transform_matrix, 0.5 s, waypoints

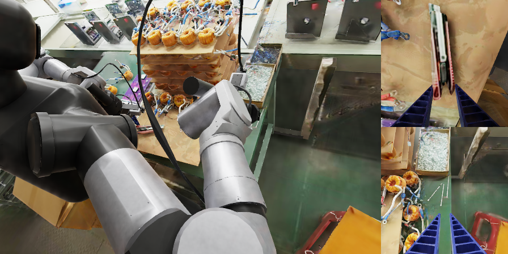R 292 -371 199, 58 2 -81, 3 -100 0, 18. L 186 118 81, -1 -17 -99, -94 -32 6, 39. Camera -40 -526 746, 36 47 -81, 39 -86 -33
right matrix: 0.811 0.035 0.584 0.292 0.027 -0.999 0.023 -0.371 0.585 -0.003 -0.811 0.199; gripper: 0.018
left matrix: 0.328 -0.945 -0.009 0.186 -0.931 -0.321 -0.171 0.118 0.159 0.064 -0.985 0.081; gripper: 0.039

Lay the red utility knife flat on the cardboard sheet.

right matrix: 0.810 0.035 0.585 0.292 0.026 -0.999 0.023 -0.371 0.586 -0.003 -0.811 0.198; gripper: 0.016
left matrix: 0.331 -0.943 -0.021 0.184 -0.932 -0.324 -0.161 0.122 0.145 0.073 -0.987 0.088; gripper: 0.052
